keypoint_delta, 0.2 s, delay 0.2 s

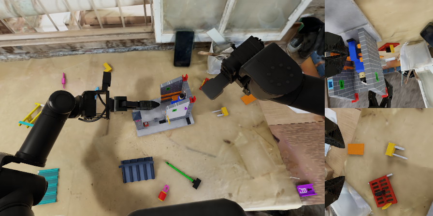R 284 580 353, 35 91 23, -56 0 83, 56. L -21 648 296, 97 22 11, 24 -95 -22, 0. Camera 718, 0 91 40, 100 0 0

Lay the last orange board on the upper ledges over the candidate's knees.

R553581492509492503521493500 L500500500500500500500500500
